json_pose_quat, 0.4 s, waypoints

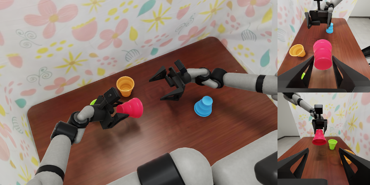R 414 -20 178, 2 100 0, 100 -2 -1, 89. L 391 137 184, -2 -84 -54, -100 2 1, 53. Camera 24 261 969, 45 -23 -87, -46 -89 0
{"right": {"position": [0.414, -0.020, 0.178], "rotation": [0.495, -0.508, -0.493, -0.504], "gripper": 0.089}, "left": {"position": [0.391, 0.137, 0.184], "rotation": [0.347, 0.617, -0.624, 0.331], "gripper": 0.053}}

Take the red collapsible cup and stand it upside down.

{"right": {"position": [0.415, -0.019, 0.178], "rotation": [0.490, -0.508, -0.501, -0.501], "gripper": 0.090}, "left": {"position": [0.366, 0.166, 0.171], "rotation": [0.233, 0.663, -0.675, 0.226], "gripper": 0.046}}
